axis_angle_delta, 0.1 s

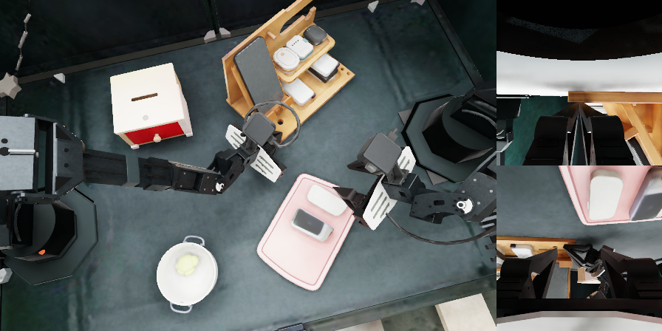R -58 -170 96, 53 48 -70, -65 76 3, 52. L 90 -81 23, 48 -77 -41, 85 53 -1, 0. Camera -181 22 665, 32 -3 -95, -22 -97 -5

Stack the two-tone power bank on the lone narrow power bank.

right position: -3.6 2.0 0.2; rotation: -0.01 0.00 1.00 2.5; gripper: 5.3
left position: 0.2 1.1 -2.4; rotation: 0.94 0.31 0.15 3.2
